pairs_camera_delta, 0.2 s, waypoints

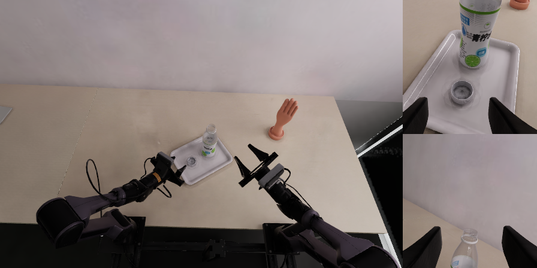R 148 67 737, -64 -74 21, 77 -61 18, 59. L -97 124 897, 54 -30 79, 77 55 -31, 59. Camera 951, 3 -53 -85

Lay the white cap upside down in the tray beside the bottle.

done
